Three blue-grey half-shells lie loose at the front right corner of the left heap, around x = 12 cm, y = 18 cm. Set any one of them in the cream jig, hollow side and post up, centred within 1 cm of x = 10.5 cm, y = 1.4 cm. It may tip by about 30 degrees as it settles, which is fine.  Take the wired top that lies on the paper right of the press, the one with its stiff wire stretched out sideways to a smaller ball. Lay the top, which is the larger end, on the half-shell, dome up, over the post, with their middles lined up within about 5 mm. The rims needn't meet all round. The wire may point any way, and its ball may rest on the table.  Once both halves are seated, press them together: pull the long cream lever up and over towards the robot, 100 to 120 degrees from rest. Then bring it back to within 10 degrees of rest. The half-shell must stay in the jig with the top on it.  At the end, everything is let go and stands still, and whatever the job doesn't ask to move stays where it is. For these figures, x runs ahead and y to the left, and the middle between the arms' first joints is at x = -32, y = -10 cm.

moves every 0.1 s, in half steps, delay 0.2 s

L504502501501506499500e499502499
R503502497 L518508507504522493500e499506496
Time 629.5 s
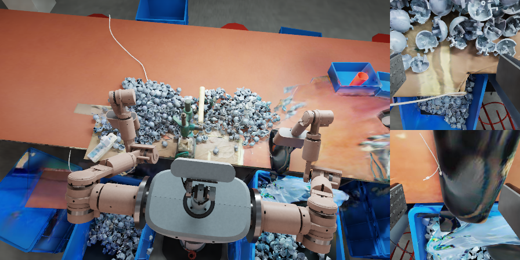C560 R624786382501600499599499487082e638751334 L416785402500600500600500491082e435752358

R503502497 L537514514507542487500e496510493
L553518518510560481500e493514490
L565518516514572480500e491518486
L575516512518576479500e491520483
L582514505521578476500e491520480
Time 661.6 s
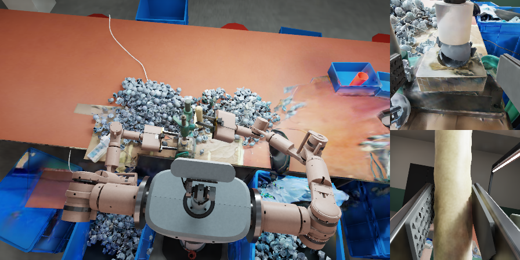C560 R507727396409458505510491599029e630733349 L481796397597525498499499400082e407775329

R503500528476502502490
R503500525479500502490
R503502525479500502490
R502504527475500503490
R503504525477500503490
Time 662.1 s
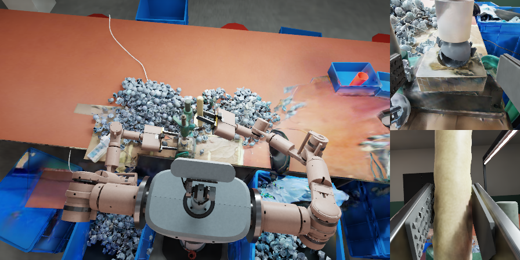C560 R508727403410458515509514599029e631733349 L481796397597525498499499400082e407775329

R503506525477502503490
R502508527475502503490
R503508525479500502490
R502508524479500502490
R502510527476500502490
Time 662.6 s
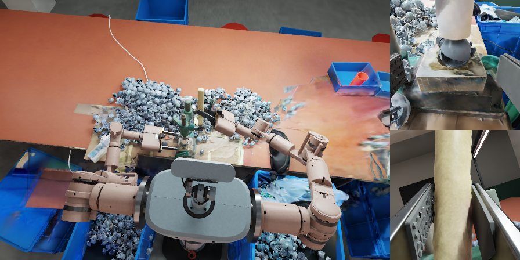C560 R509728409411460523509534594029e632733349 L481796397597525498499499400082e407775329

R502512524477502500490
R503514523477502500490
R503516523477502500490
R502516521479500502490
R502516521479500502490
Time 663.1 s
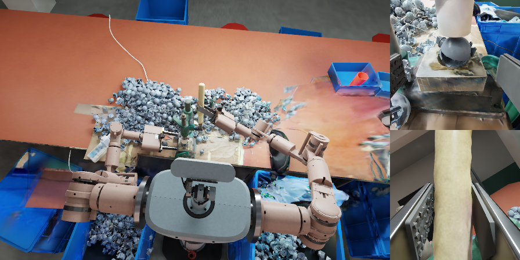C560 R509732416412465532507557582029e632733349 L481796397597525498499499400082e407775329

R502518521476500502490
R502518518479502502490
R502520518479502502490
R502522518477502500490
R500520517480500500490
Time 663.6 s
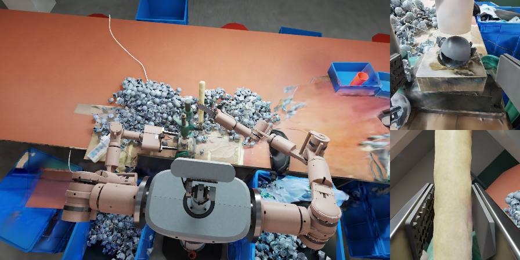C560 R510737422413471540505576565029e633732349 L481796397597525498499499400082e407775329

R502522516480500500490
R502524516477500500490
R502524516477502500490
R502524513479502499490
R502526513480500500490
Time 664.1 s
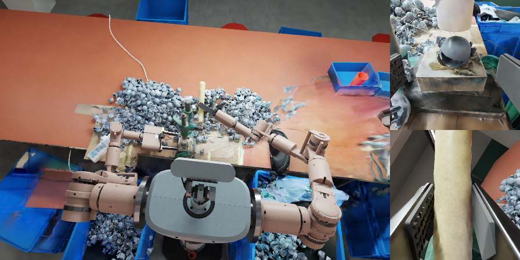C560 R510742425413478545503588547029e633730349 L481796397597525498499499400082e407775329

R500524511480500500490
R500526508479502499490
R502528510479502499490
R502526510482500499490
R501516504490500499531
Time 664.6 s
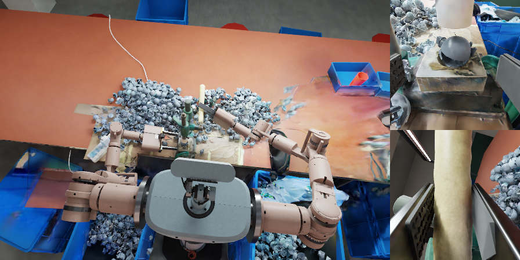C560 R511749428414488549500597523029e634728350 L481796397597525498499499400082e407775329

R504510501497502497531
R513504493499500499533
R522500488500500500522
R527500487500500500506
R522500488
